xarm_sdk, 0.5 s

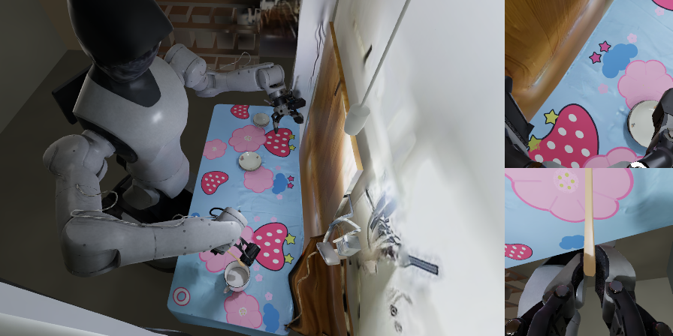R 384 -159 185, -22 6 -97, -4 -100 -5, 11. L 373 416 237, 64 -41 -64, -50 -87 6, 121. Camera 639 -389 1117, -28 50 -82, 87 50 1
right.set_servo_cartesian([383.5, -158.7, 184.7, -176.8, 12.8, -1.4])
right.set_gripper_position(79)
left.set_servo_cartesian([372.7, 416.5, 237.0, 175.1, -49.8, -26.2])
left.set_gripper_position(850)

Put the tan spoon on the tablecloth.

right.set_servo_cartesian([379.6, -138.0, 104.6, -174.7, -11.3, 30.6])
right.set_gripper_position(1)
left.set_servo_cartesian([393.5, 285.7, 208.9, 161.0, -35.1, -35.4])
